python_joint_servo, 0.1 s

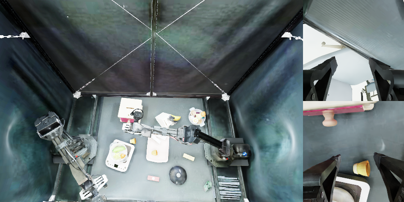R joints -9 49 -48 -11 78 93, 120 123 74, 20 13 -97, -15 -98 -16, 56. L joints -53 -18 40 1 46 -2, -245 279 132, -28 -21 -94, 61 -80 0, 55. Camera -203 10 1244, 43 -1 -90, 1 -100 1
right.servo_j([-0.163, 0.862, -0.837, -0.183, 1.370, 1.617])
right.gripper.move(0.056)
left.servo_j([-0.930, -0.311, 0.694, 0.019, 0.808, -0.030])
left.gripper.move(0.055)

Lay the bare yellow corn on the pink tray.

right.servo_j([-0.152, 0.901, -0.914, -0.055, 1.451, 1.594])
right.gripper.move(0.057)
